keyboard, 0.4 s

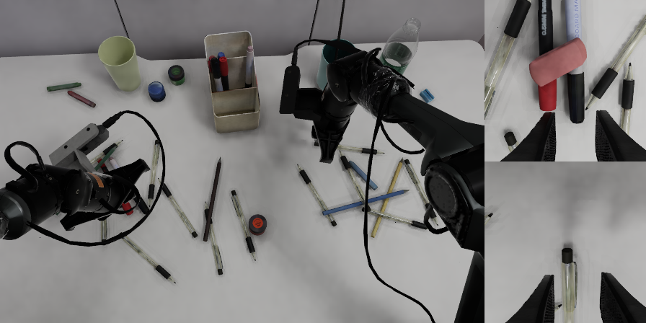R 154 780 390, -3 100 9, 15 -8 99, 25. L -209 764 254, 14 96 26, 79 -26 55, 24. Camera 838, 0 92 39, 100 0 0

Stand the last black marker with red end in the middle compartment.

L> a1 w1 k2 e2 j4
